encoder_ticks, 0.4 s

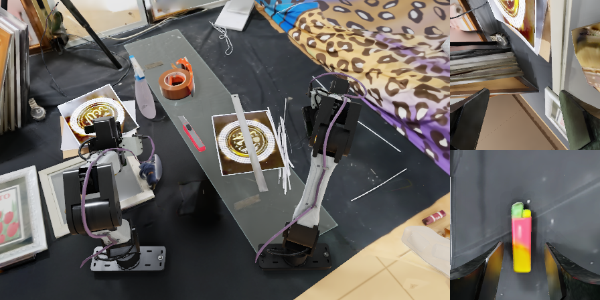R joints -20 121 83 -25 -18 -31, 451 -360 23, 51 15 -85, 25 -97 -2, 49. L joints 11 73 31 4 -14 92, 326 370 121, 70 39 -60, -62 -9 -78, 87. Camera -415 -24 1040, 61 -1 -79, -2 -100 0
1819,3430,2995,1762,1840,1701,49,2176,2877,2400,2094,1887,3092,87

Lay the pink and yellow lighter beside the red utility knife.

1823,3451,2982,1794,1846,1698,49,2176,2877,2400,2094,1887,3092,87
